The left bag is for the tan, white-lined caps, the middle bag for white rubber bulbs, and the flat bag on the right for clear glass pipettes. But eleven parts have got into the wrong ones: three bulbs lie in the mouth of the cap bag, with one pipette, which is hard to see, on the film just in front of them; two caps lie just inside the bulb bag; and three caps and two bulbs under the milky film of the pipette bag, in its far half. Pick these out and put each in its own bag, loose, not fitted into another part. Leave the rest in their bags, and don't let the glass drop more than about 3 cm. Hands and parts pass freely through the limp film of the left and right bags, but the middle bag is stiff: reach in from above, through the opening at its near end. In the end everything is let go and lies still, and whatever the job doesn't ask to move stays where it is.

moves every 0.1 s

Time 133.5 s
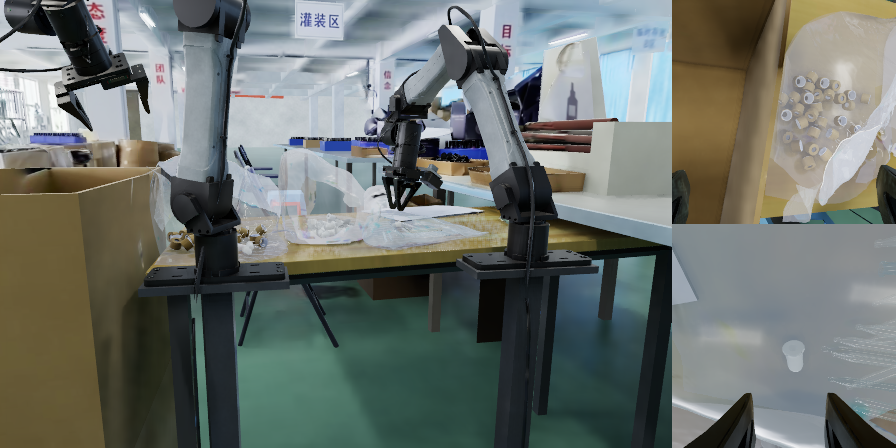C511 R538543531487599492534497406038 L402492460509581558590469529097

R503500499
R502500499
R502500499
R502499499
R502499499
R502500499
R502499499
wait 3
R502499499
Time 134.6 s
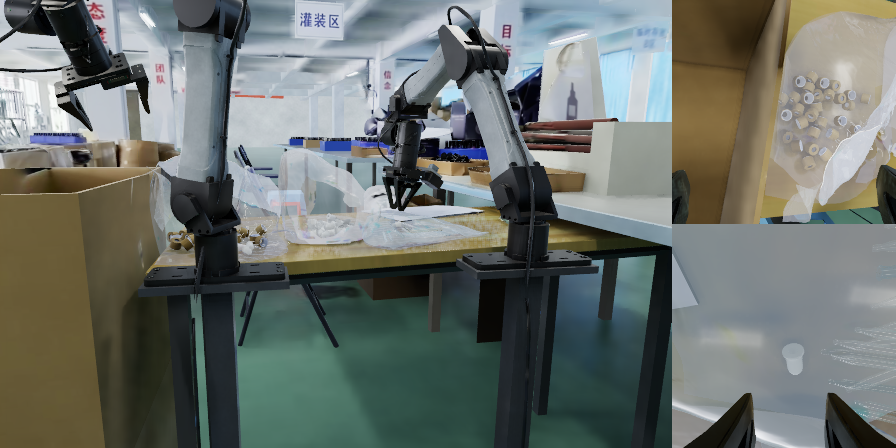C511 R539543531488599493534497406038 L402492460509581558590469529097

hold
hold
hold
hold
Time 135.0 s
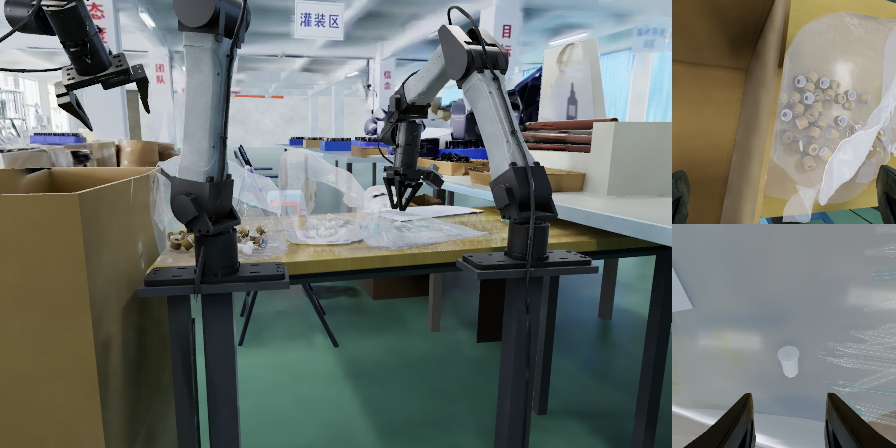C511 R539543530489599492534496406038 L402492460509581558590469529097

hold
hold
R497509500501500501493
R495518499501500501493
R494526498
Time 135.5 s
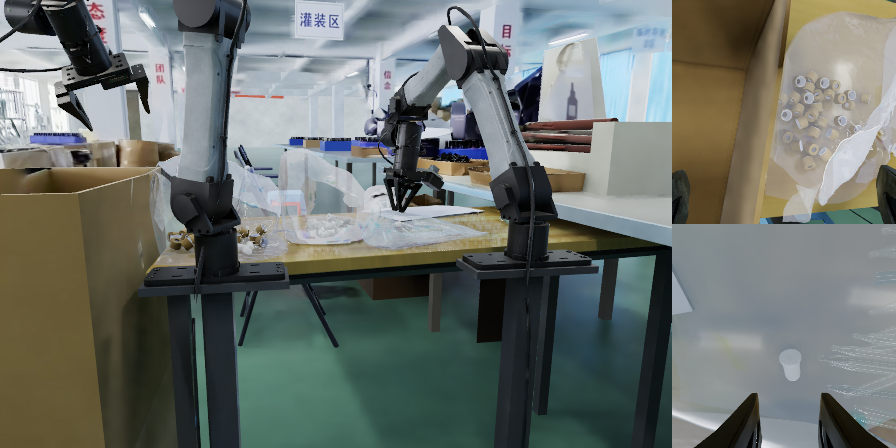C511 R539545530489599492533497406032 L402492460509581558590469529097

R494531497
R493528498
R493523499
R494514501
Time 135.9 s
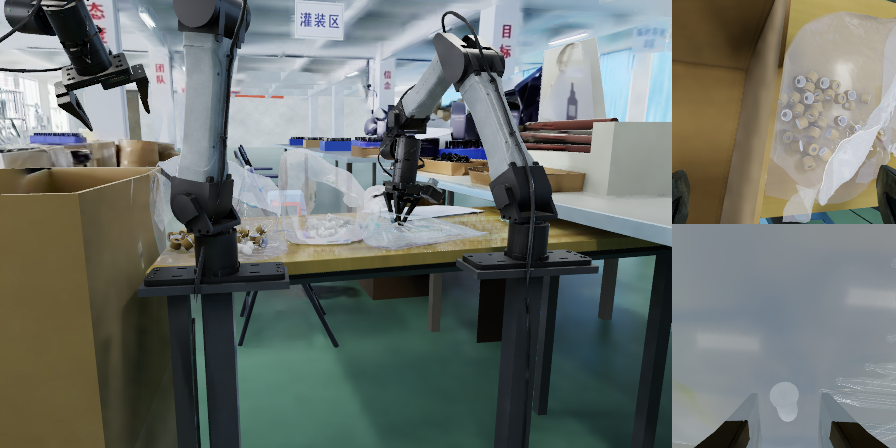C511 R539552529489599492533496406032 L402492460509581558590469529097

R495509501
R496506500
R497506498
R497506497
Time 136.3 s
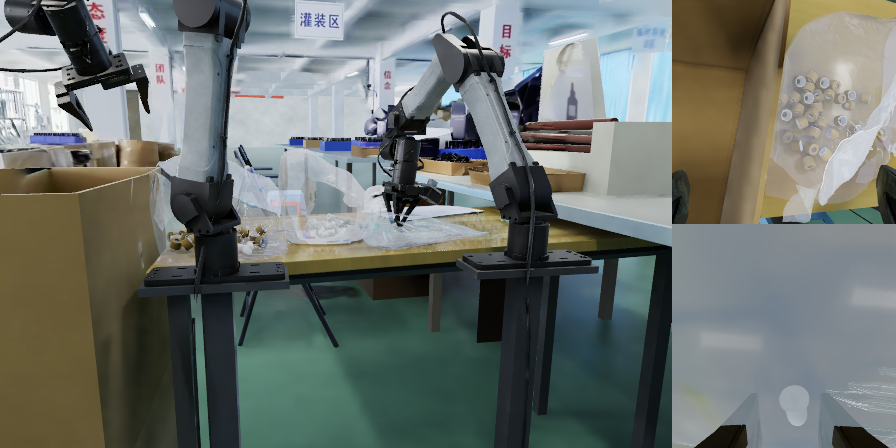C511 R539552530488599493533497406032 L402492460509581558590469529097

R497506496
R498506496
R498506496
R498506496
R498506496
R498506496
R498506496
R498506496
R498505496
R498504496
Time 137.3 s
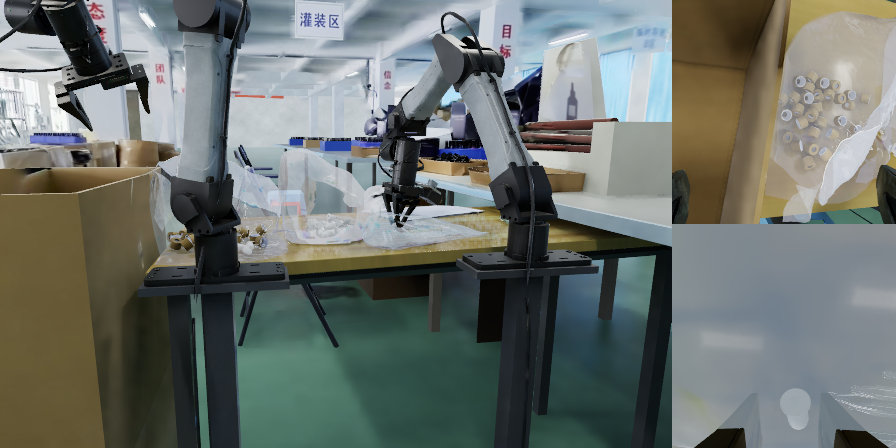C511 R539553530488599493533498406032 L402492460509581558590469529097

R498504496
R498502498
R498501498499500500477
R498501498499500500477
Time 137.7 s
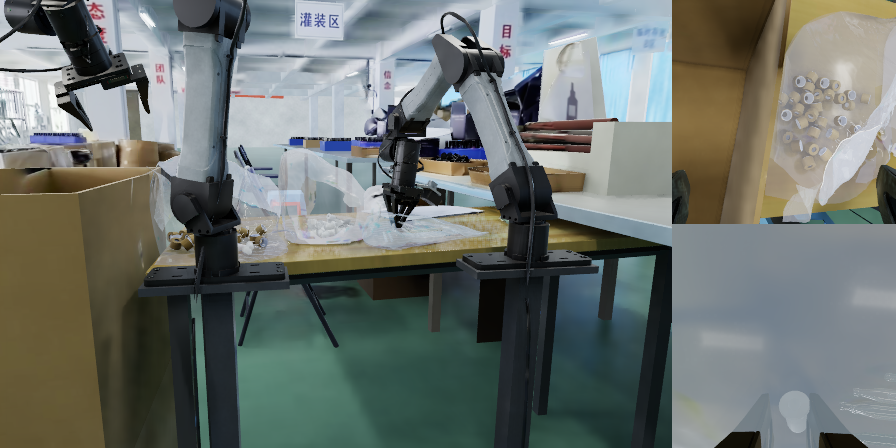C511 R538553530488599493533498406016 L402492460509581558590469529097

R498502497499500500488
R498501498
R498501498
R499502497
R499501498499499500505
R499502497
R498501497
R498501498
R498501498
R498501497
R499502497
R498502497
R498502497
R499487497502491499507
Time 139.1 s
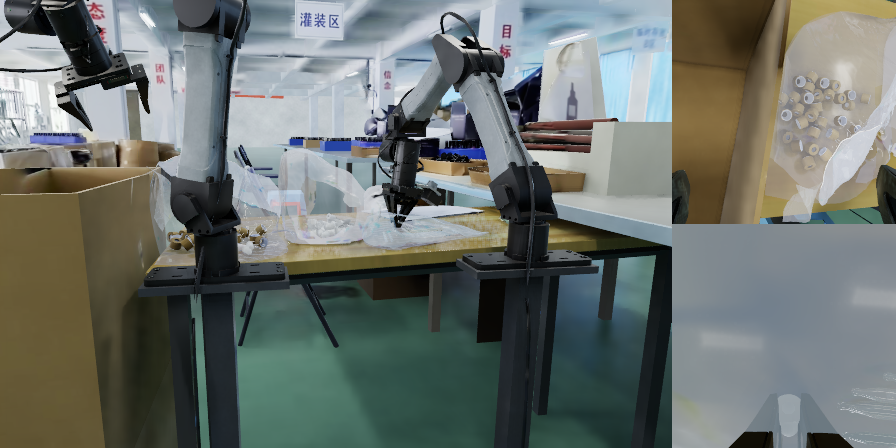C511 R538553530488599493533498406012 L402492460509581558590469529097

R500473496506482499500
R501460493510467498500
R503446491514454498500
R503441486519446497500
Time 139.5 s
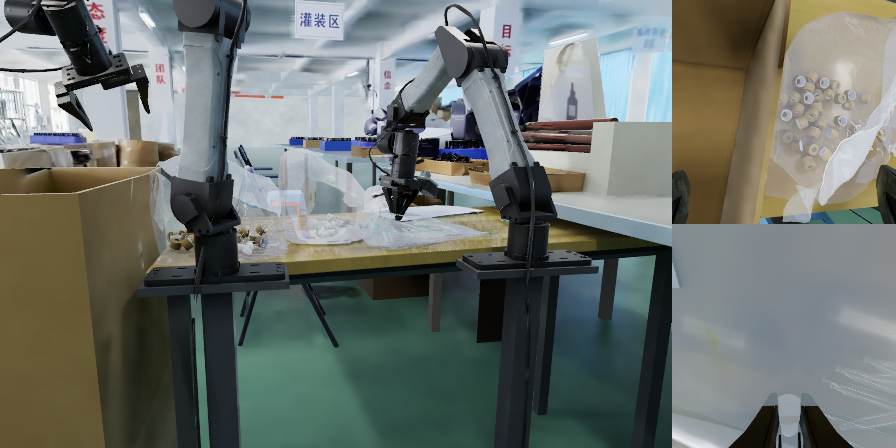C511 R538546528491600497558503419012 L402492460509581558590469529097

R504445481521441496500
R503458468520439493500
R502467462520438491500
R497473461520437489500
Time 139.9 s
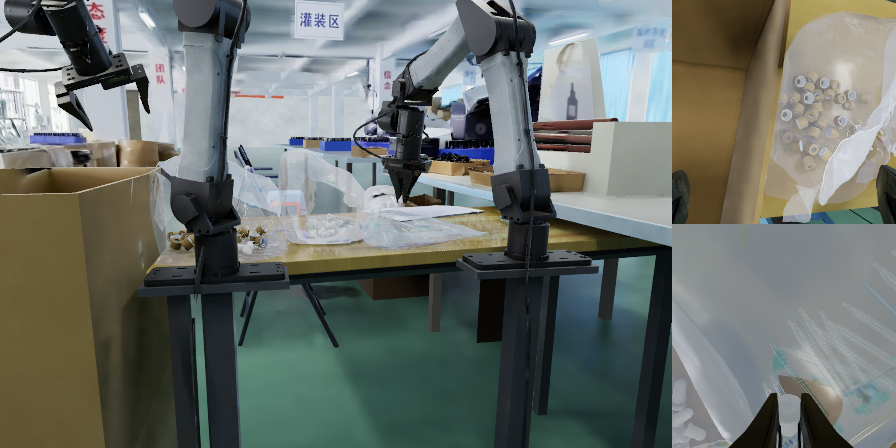C511 R539536515495600507593508464012 L402492460509581558590469529097

R492474465521438489500
R485475472521438488500
R481477474521440487500
R476479477520441485500
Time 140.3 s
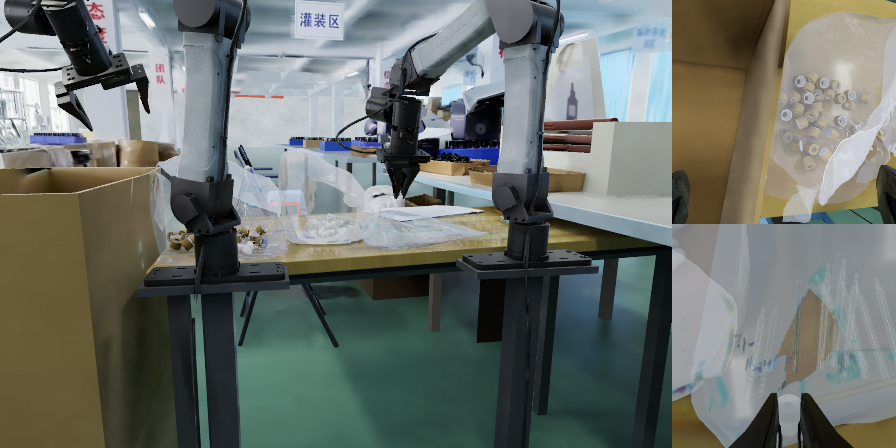C511 R534531501498598520597497526012 L402492460509581558590469529097

R473481478519442484500
R466482482518443482500
R460483484517444481500
R458485487517445480500
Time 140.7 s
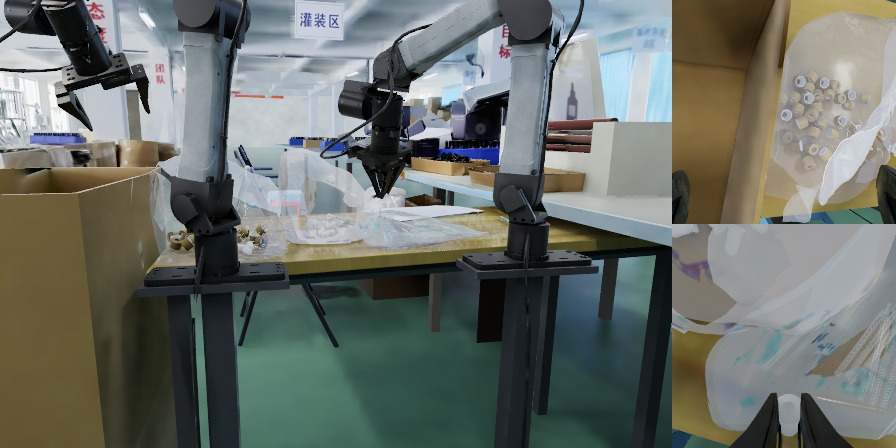C511 R522529491500595532563476574012 L402492460509581558590469529097

R456487492517446479500
R459491498517447477500
R460493502517447477500
R462495508516448475500
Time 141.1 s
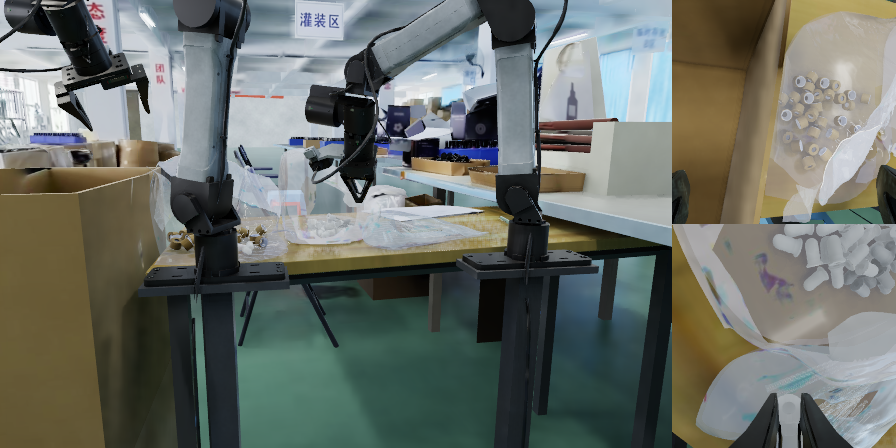C511 R511531486502590543508457590012 L402492460509581558590469529097

R463496511515448475500
R464499515514452475500
R466501517512456476500
R470506522511463480500
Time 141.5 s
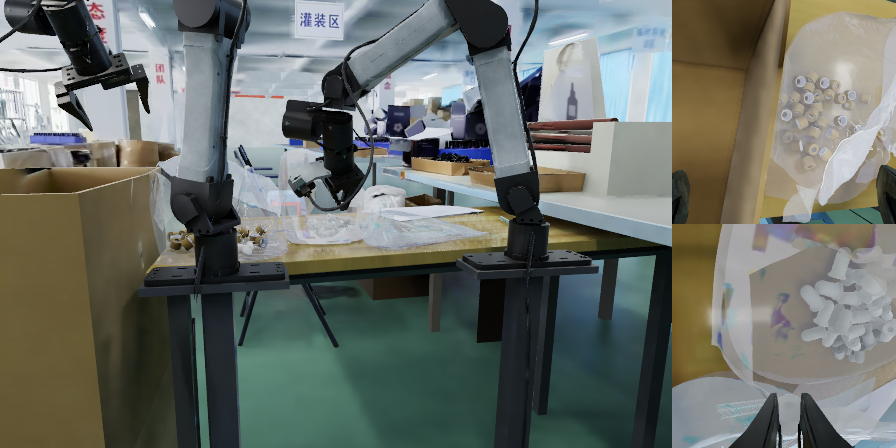C511 R502536488504585552456455578012 L402492460509581558590469529097

R474509525509470484500
R485517525506479489500
R493525524503486493500
R496522522502492498500
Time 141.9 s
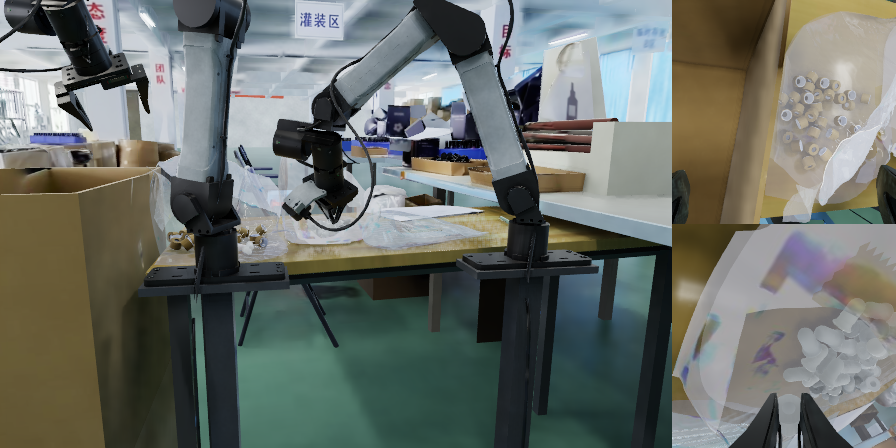C511 R499545492505583555435461565012 L402492460509581558590469529097

R498519520501495500500
R494508515502497502500
R492499510502497503500
R493496506502498502514
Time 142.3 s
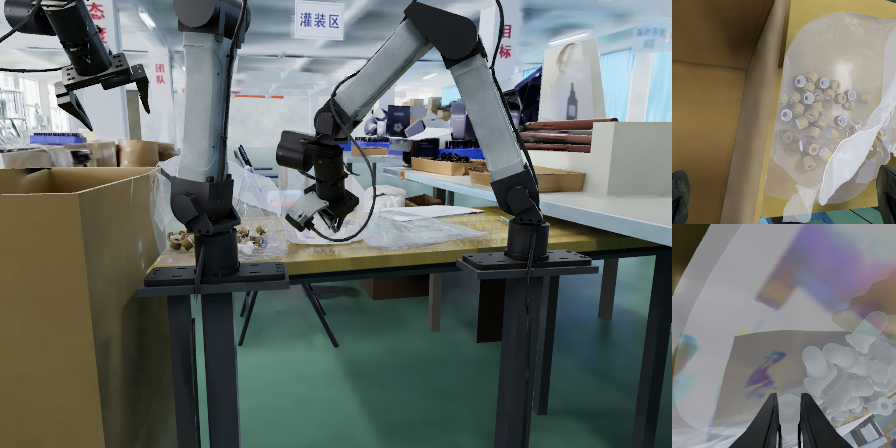C511 R499549496504583556433461563014 L402492460509581558590469529097

R496496505501498501507
R498496505
R498496506
R498496505
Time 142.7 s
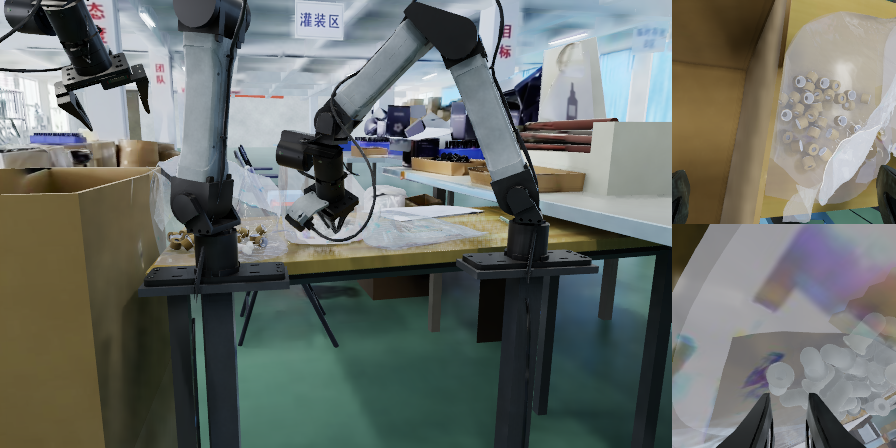C511 R499549496504583556433461563020 L402492460509581558590469529097

R497496505
R497496505
R497496505
R497496505
R497496505
R497496504
R498497504
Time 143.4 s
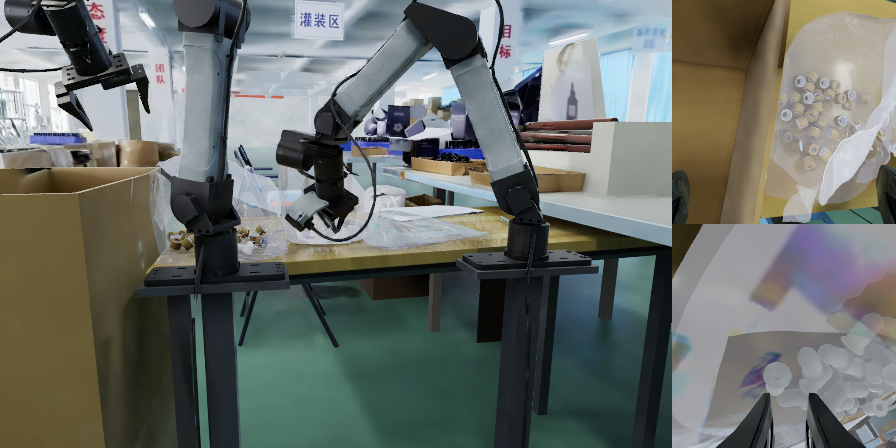C511 R499549496503583556432461562020 L402492460509581558590469529097

R498497503
R498497502
R498497501
R498497501
R498497501
R498497501
R498497501
R498497501
R498497501
R498497501
R498497501
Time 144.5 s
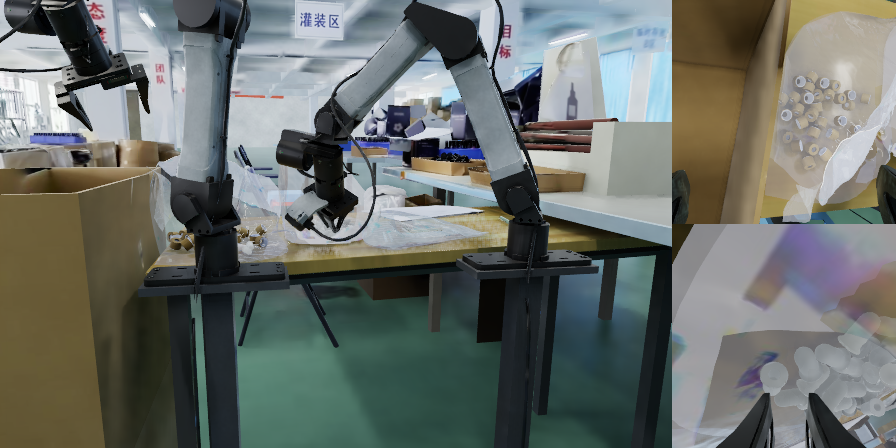C511 R499548496503583556432460562020 L402492460509581558590469529097

R499498501
R500498501
hold
hold
R497478493501500503500 L512508500497499502460
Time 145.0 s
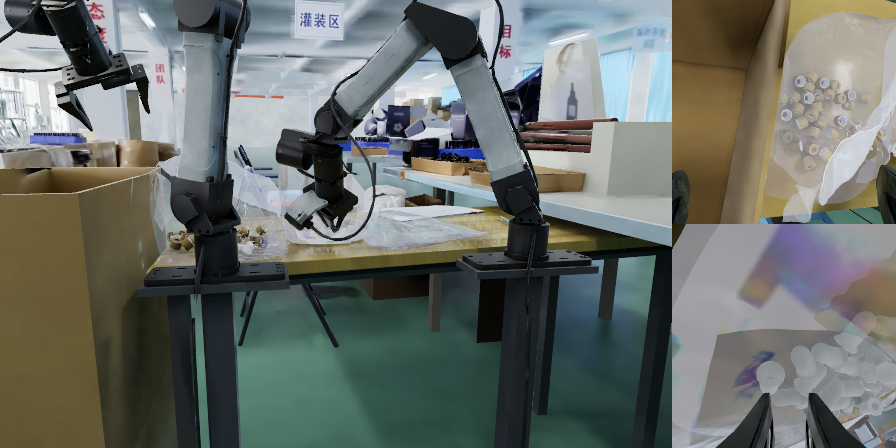C511 R499548497503583556432460562020 L402492460509581558590469529089

R493457486502500504500 L525515500493499503460
R506443480501506508500 L543532500487498504461
R520436475500513512500 L552542500482496505483
R550444484498526518500 L553553499478493504490
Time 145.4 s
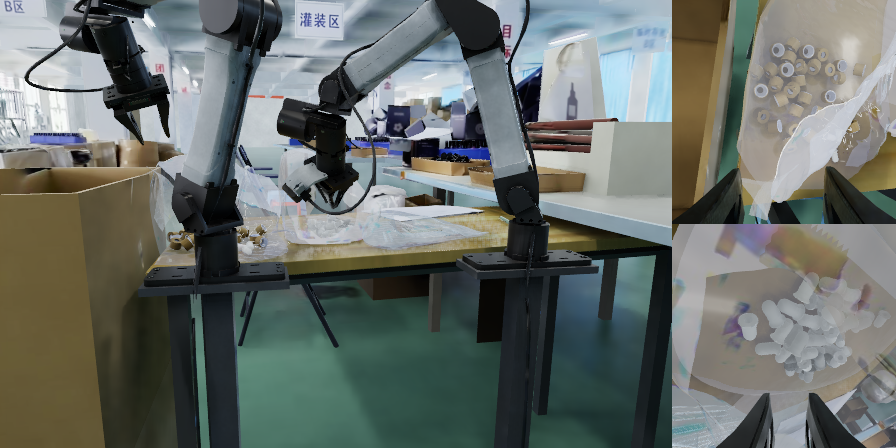C511 R499532493498581558441452565020 L420502461512588546592473528043

R572456496496537523500 L548557500477490505500
R584464504493545527500 L544558501476487505500
R585466509492549530500 L543557503477484507500
R574458509494548534500 L542554504477483508500
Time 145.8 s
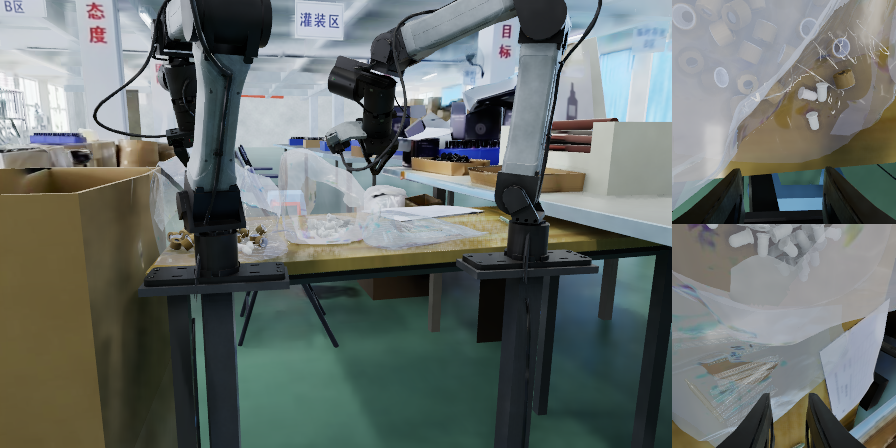C511 R523515498499582558489442581020 L443521462512597520594482530043

R567453506494546536500 L541553505477481509500
R566454503493545535500 L530549506482481509500
R565454502492544535500 L521546506487482508500
R563454501492543535540 L507535506495484508500
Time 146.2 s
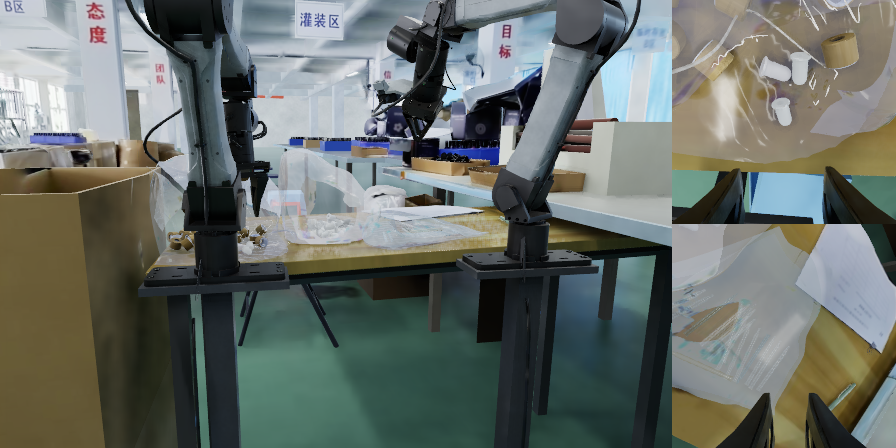C511 R547498504499582557549450572029 L456536462507600498592495539043

R561455499492542534540 L499527507500488506500
R555462500490540533540 L496516506502492505500
R550468502489538532540 L495508504502495504500
R539475502489532529530 L495504503501497504500
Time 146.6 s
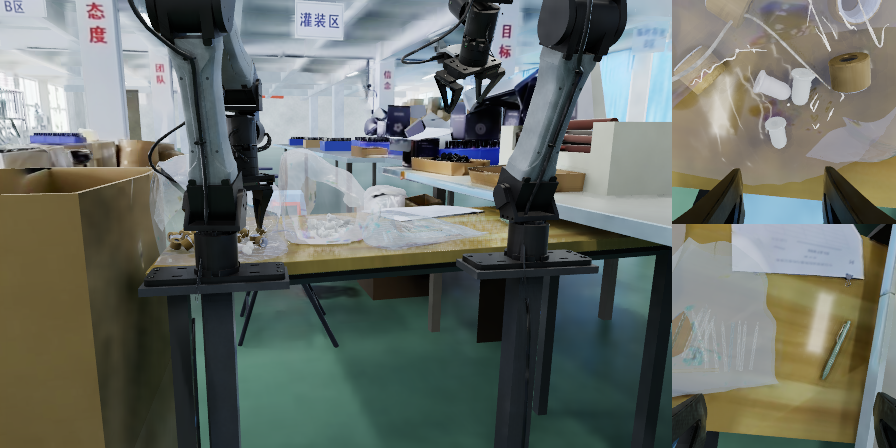C511 R571482508501583555588473539092 L457541463506600499589495546043

R530481501490526527511 L495503501500498504500
R516487498492518522500 L495503499499498504500
R508490496494513518500 L495503498499499504500
R499499497495507512500 L495503498499499504500
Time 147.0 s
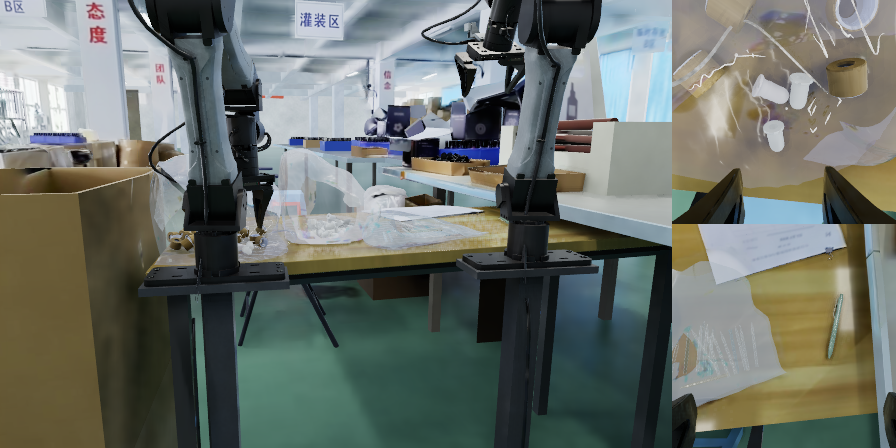C511 R581476509499586551598491518098 L457541463506600500588495547042

R495507499496503508500 L495503498499499504500
R493509500497501506500 L495503498499499504500
R494507500498500505500 L495503498498499504500
R494507500498500504500 L495503497498499504500
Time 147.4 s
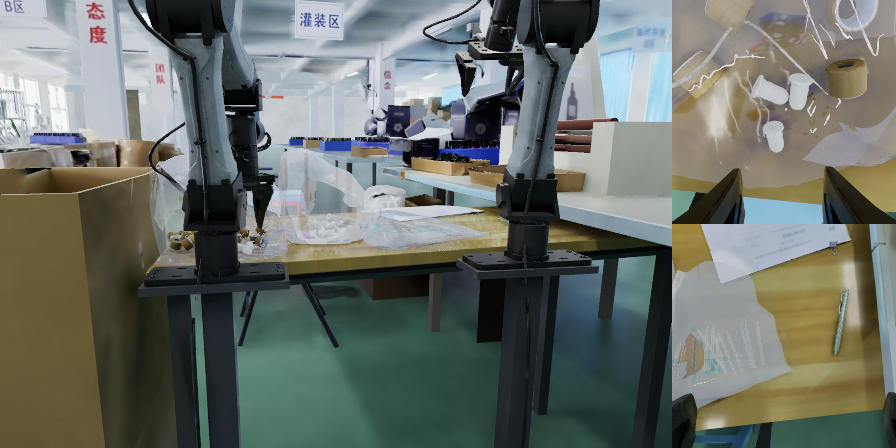C511 R581476509497587549598494517098 L457541463506600500588495547042

R494506500498500504500 L495503497498499504500
R494506500498500503500 L495502498499500504500
R495506500498500503500 L495502498499500504500
R495506500498500503500 L495502498499500504500
R495506500498500503500 L495502498499500504500
R495506500498500503500 L495502498499500504500
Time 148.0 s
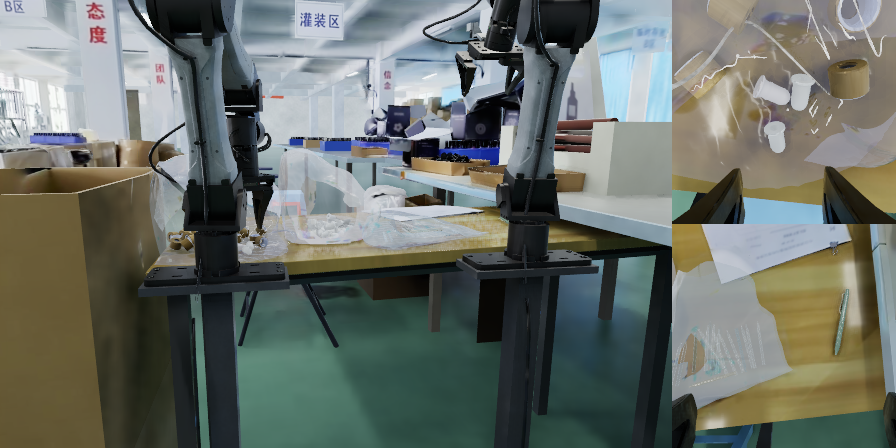C511 R581476509497587549598494517098 L457541463505600499588496547042

R495506500498500503500 L496502498499499503500
R496506500498500503500 L497502498
R496504501 L498502498
R497502501 L499502498
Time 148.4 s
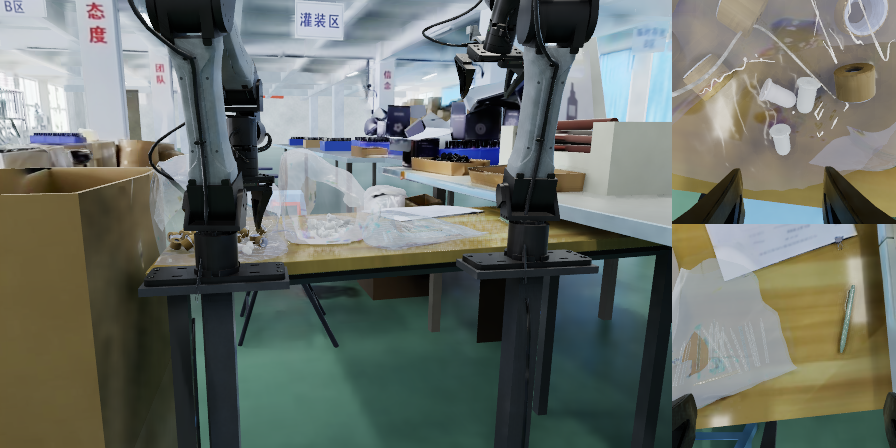C511 R580478509495588548599496517098 L456541463503600499588498547042

R498501500 L499502498
L499502498
L499501499
L500501499
hold
hold
hold
R499498500
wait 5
L501510499500501500493
L503520499500501500493
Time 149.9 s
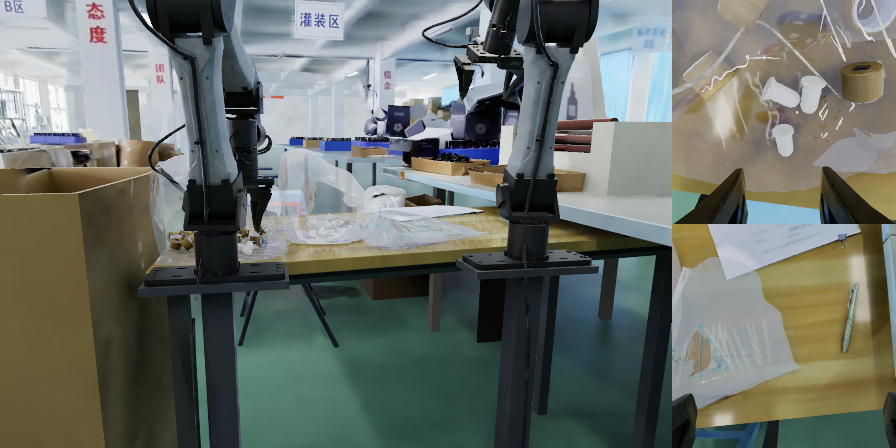C511 R580478509494588547599497517098 L456543462502600498588499547038

L503526499500501500495
L502525503
L501519508503500500500
L500515509504500500500
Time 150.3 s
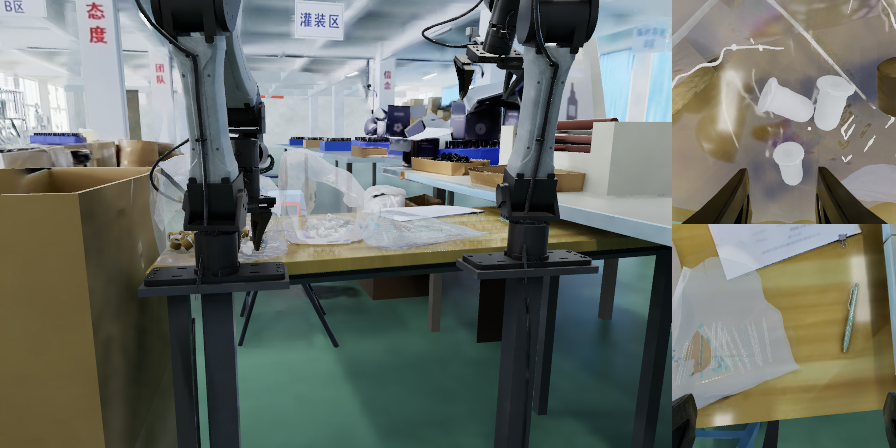C511 R580478509494588547599497517098 L457551460502600495588500547036

L500508509504499500500
L500504507503499500500
L500501506
L499501506
L499501506
L500501506
L499501506
L499501506
L500501506
L500501506
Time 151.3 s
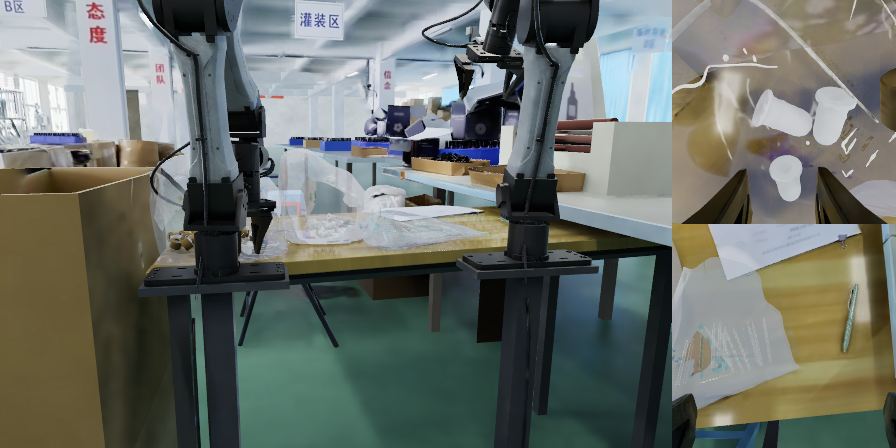C511 R580478509494588547599497517098 L457553461502600496588500547035

L499501506503499500473
L499501506503499500473
L499501504502500500485
L499501502
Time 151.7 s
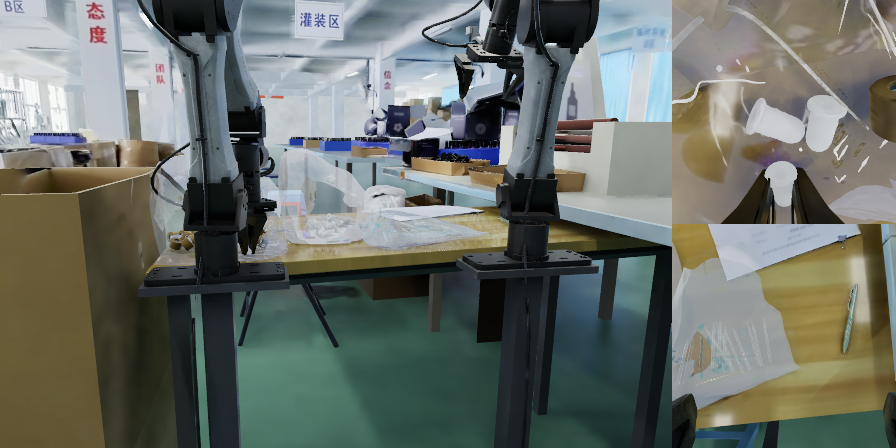C511 R580478509494588547599497517098 L457553462503600498588499547013

L499501502
L499501502
L499501502501500500504
L499501502
L499501502
L499501502
L499501502
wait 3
L499484505504508501507
L499467509508516502500
L503452510511531504500
L508443509512542505500
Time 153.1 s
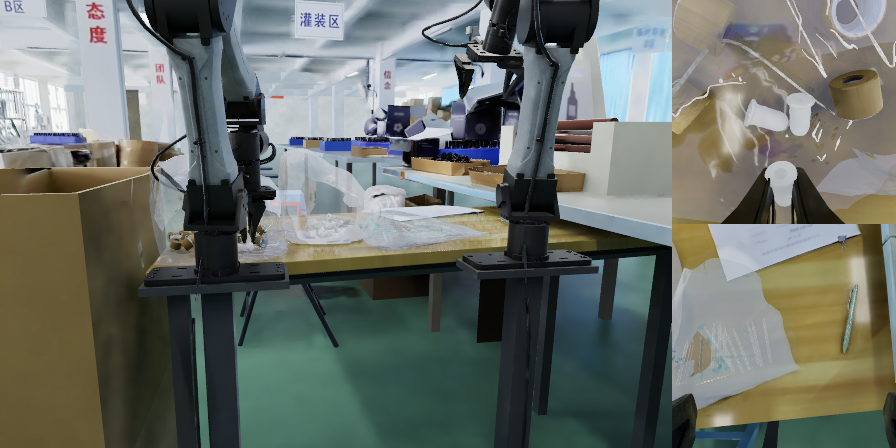C511 R580478509494588547599497517098 L457545465501600507595497532013

L515453506511550508500
L518467504509554511500
L523478506508555513500
L526482512509555514500
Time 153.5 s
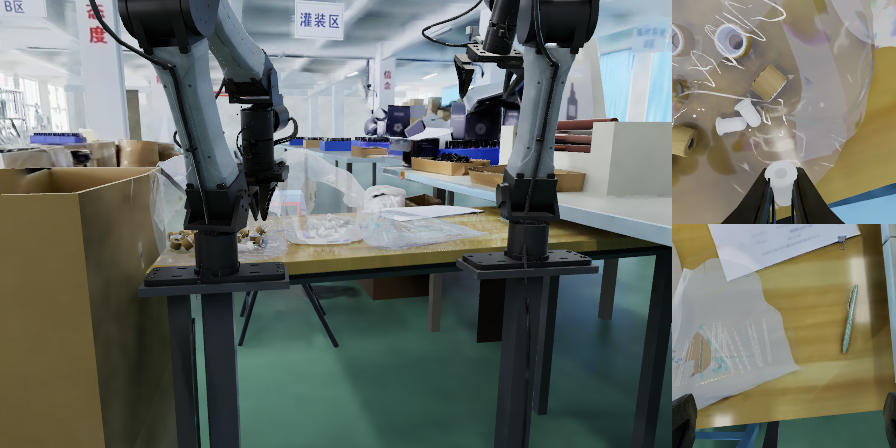C511 R580478509494588547599497517098 L463537468498599516598505480013

L528485517509555516500
L529487521510554517500
L530488526511554518500
L532487529512553519500
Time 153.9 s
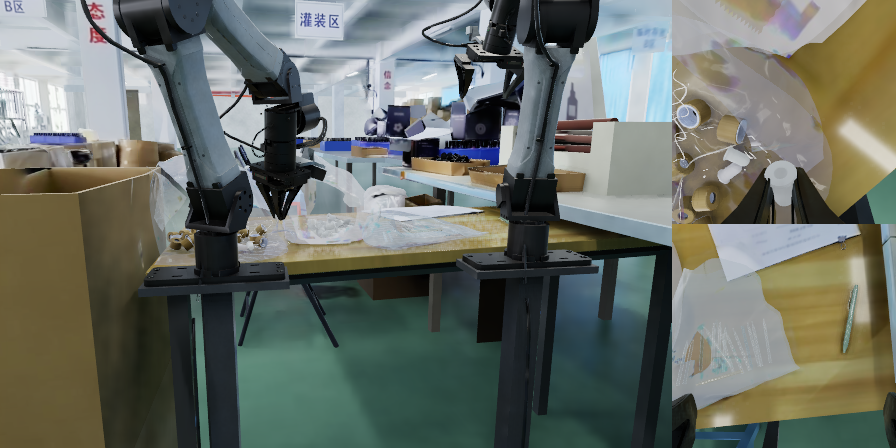C511 R580478509494588547599497517098 L472536472493597523570521432013

L532485534512553520500
L533484536513552521500
L533484538512552522500
L534485537512552524500
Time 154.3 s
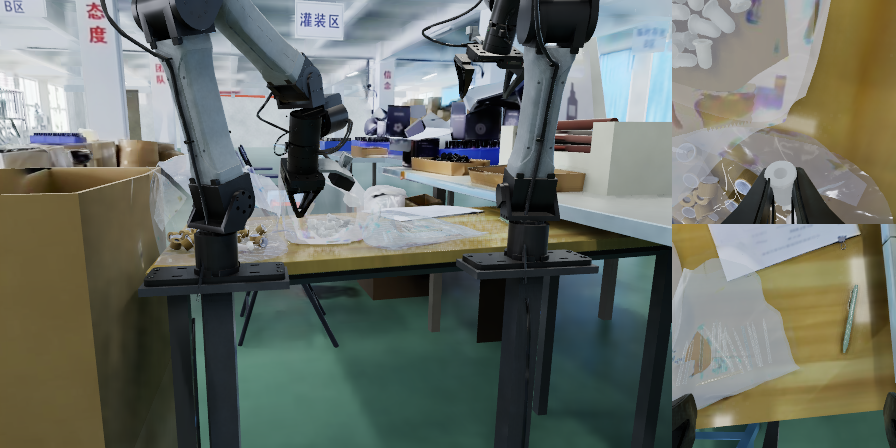C511 R580478509494588547599497517098 L483535480489593535521536409013

L533485536511549524500
L532485535511547524500
L528485531510540522500
L525485528509535519500
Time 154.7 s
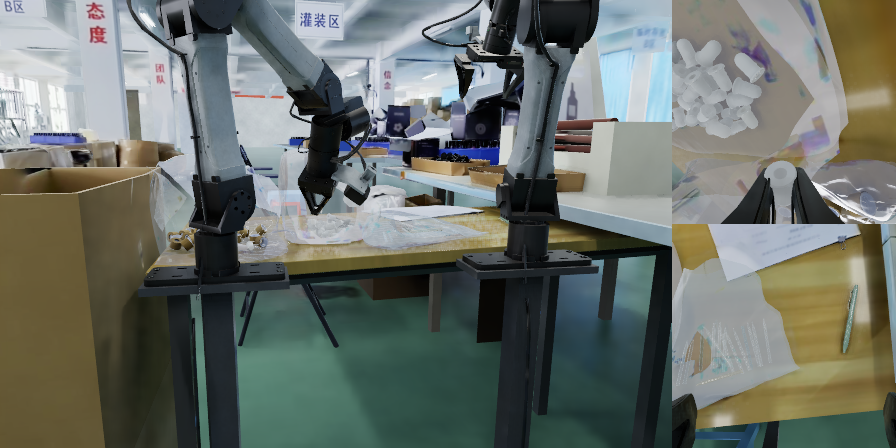C511 R580478509494588547599497517098 L492535488485588546471541413013

L521485523507527515500
L517486519506521511500
L511492511503513507500
L505498503501508504500
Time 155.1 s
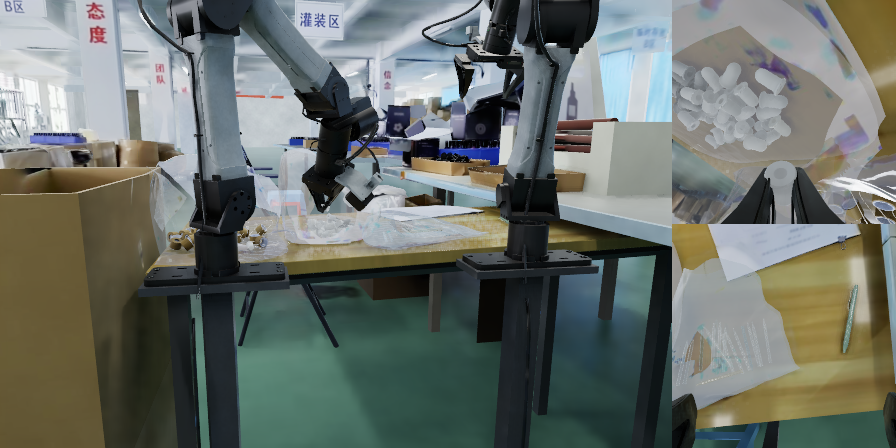C511 R580478509494588547599497517098 L495534491484585551451538422013

L503498501500505502500
L503498501500503500500
L503498501
L503498501
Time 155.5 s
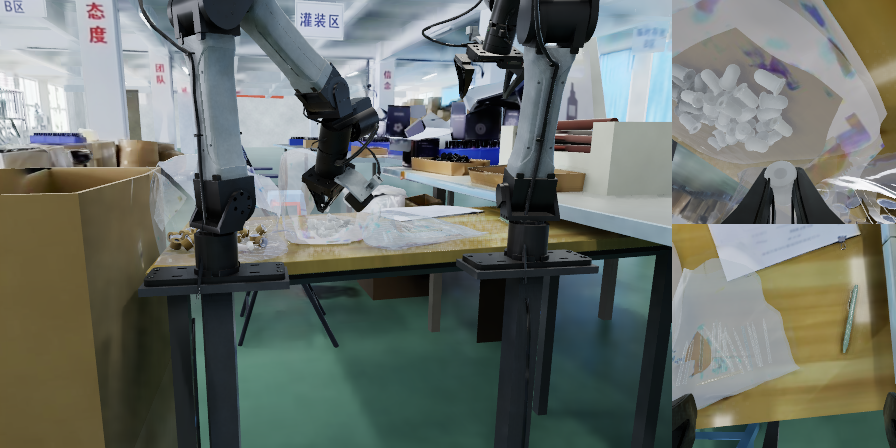C511 R580478509494588547599497517098 L495534491484584551448537423013

L503498501
L503498501
L503498500
L503498500
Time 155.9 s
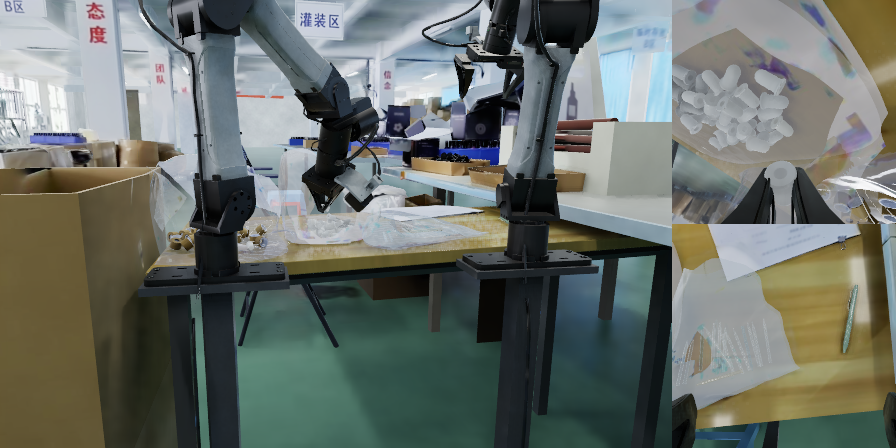C511 R580478509494588547599497517098 L495534491484584551448537423013

L503498500
L503498500
L503498500
L503498500
L503498500
L503498500
L502498500
L502498501
L501498501
L501498501
L501498501
L501498501
L501498501
L501498501
L501498501
L501498501
L501498501
L499508508
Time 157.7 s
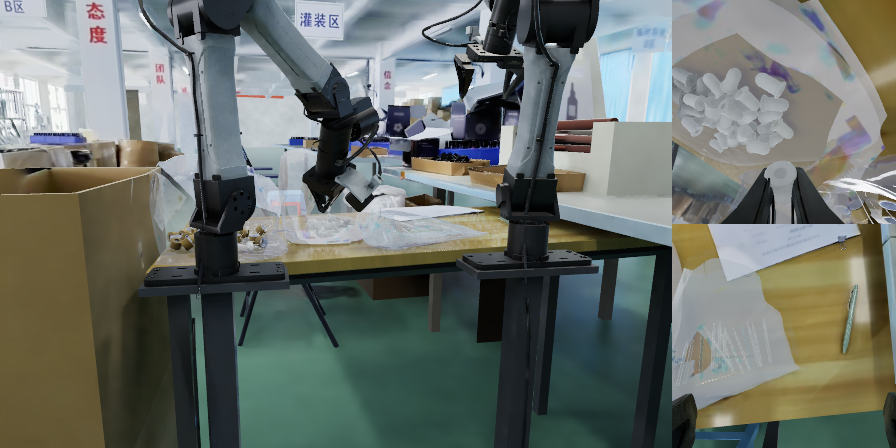C511 R580478509494588547599497517098 L496534491485585551448537423013

L498518515
L496528520
L493536521
L492534517
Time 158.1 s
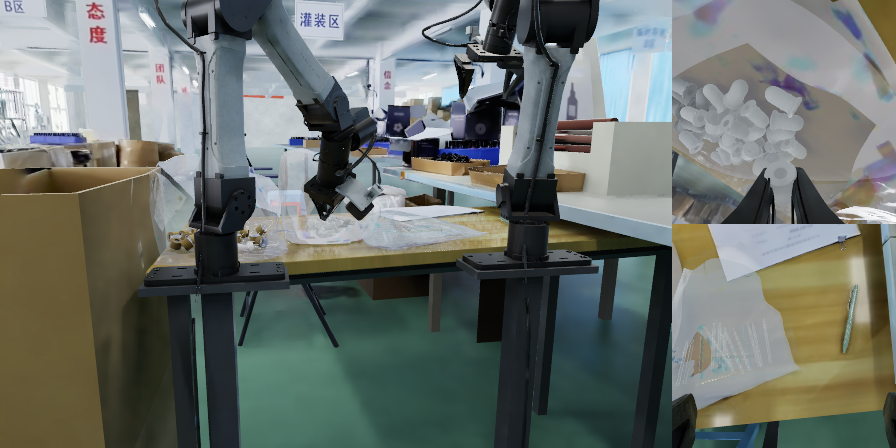C511 R580478509494588547599497517098 L496541497486584552448538424013

L493528514
L495518509
L495512504
L495509500
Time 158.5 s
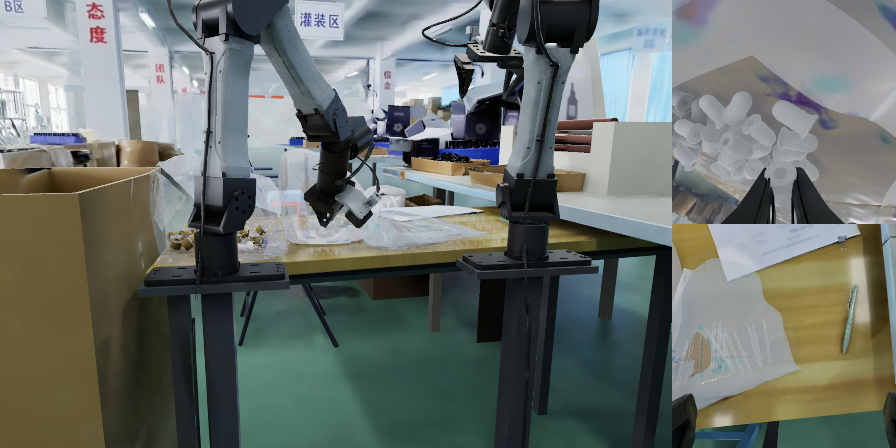C511 R580478509494588547599497517098 L496544500487584553447540425013

L493510497
L492511496498499502500
L492511496498499502500
L491511496498499502500
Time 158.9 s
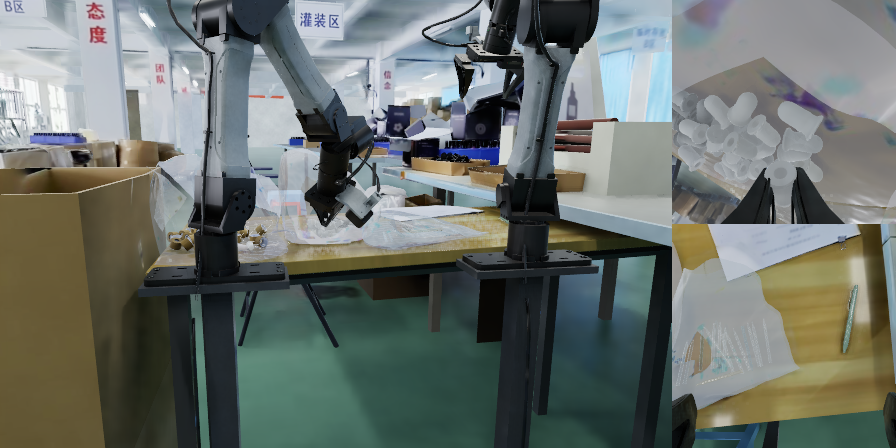C511 R580478509494588547599497517098 L496544500488583554447540425013

L491511496497499502500
L491511495497499502500
L491511495497499502500
L491511495497499502500
L491511496498499502500
L491511496498498502500
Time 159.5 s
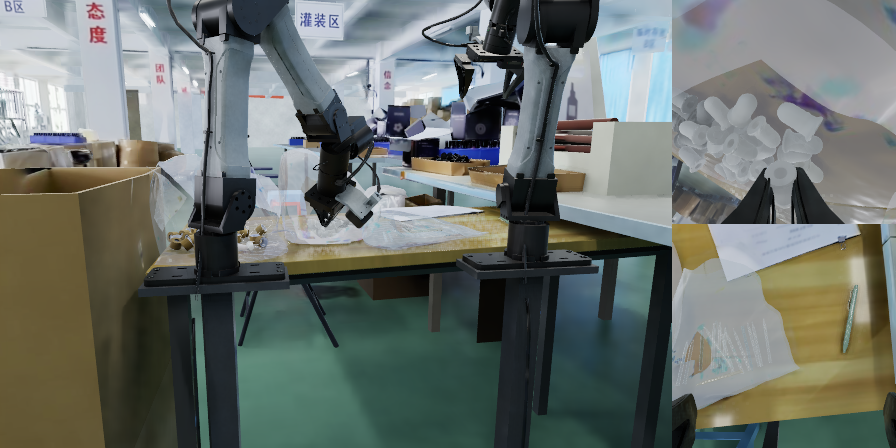C511 R580478509494588547599497517098 L496544500488583554447540426013

L491510496498498502500
L491510495497498502500
L492510495497499502500
L492510495497499502500
L492510495497499502500
L491510496497498502500
L491510496497498502500
L492510496497498502500
L492510495498499502500
L492509495498499502500
L493509496498499502500
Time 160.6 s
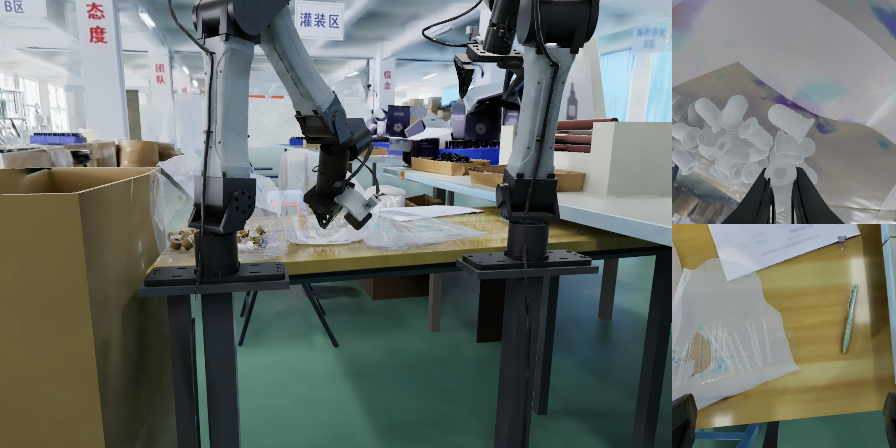C511 R580478509494588547599497517098 L496545500487584553447539425013

L494507497
L494506497
L495507497
L495507497498499501514
L495506498498499501507
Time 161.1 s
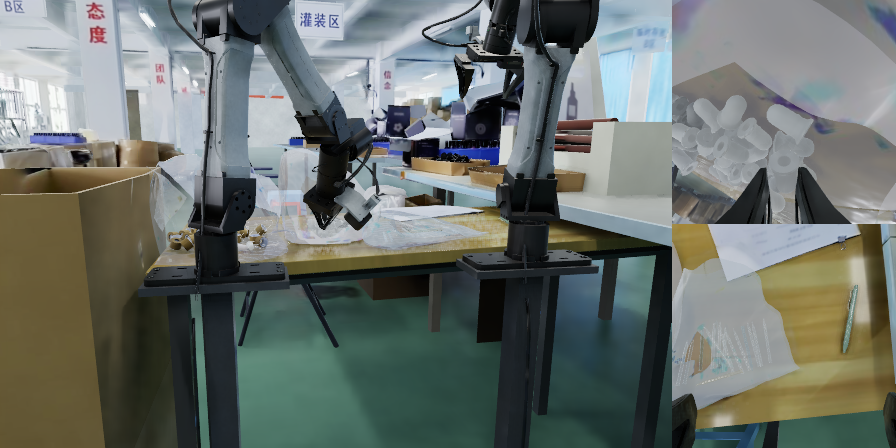C511 R580478509494588547599497517098 L496545500487584553447539425020

L495507497
L494506498
L494506498
L494506498
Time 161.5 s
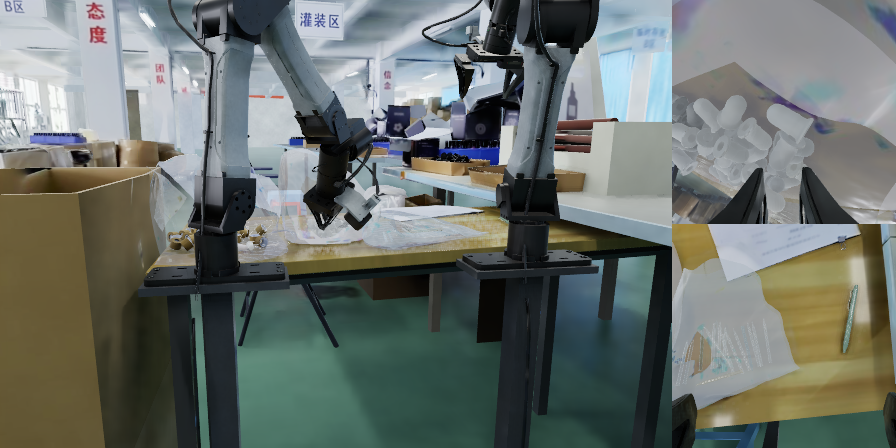C511 R580478509494588547599497517098 L496545500487584553447539425020

L494506498
L494506498
L495506497
L496506497
L498504497
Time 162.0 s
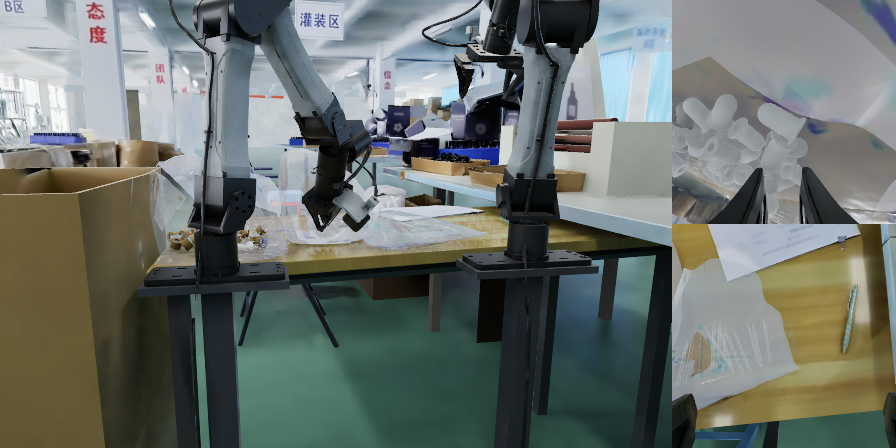C511 R580478509494588547599497517098 L495546500486584552447538424020

L498503498
L498502498
L498502498
L499502499
L499502499
L499502499
L499502499
L499502499
L499502499
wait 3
L502480493502500499500
L505459487504500498500
L493456470497494492520
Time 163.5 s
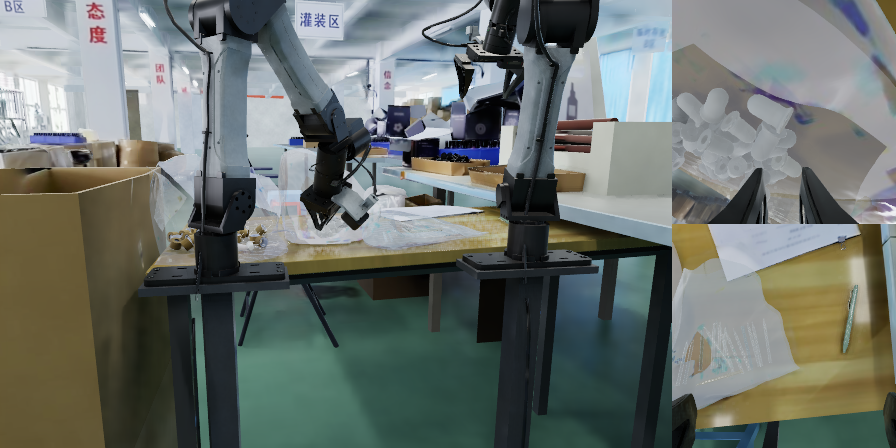C511 R580478509494588548599497517098 L494543497486585551447537424024

L481460456491488486520
L462475449484479481513
L448490444478474478500
L439498450474471477500
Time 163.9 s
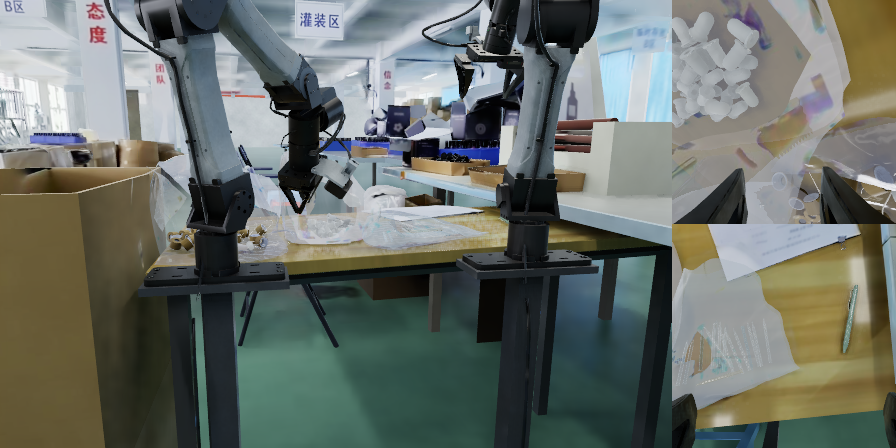C511 R580478509494588548599497517098 L480533486493591541472537412040

L442497457473472476500
L447499466473474477500
L452500472473476478500
L464503478476482481500
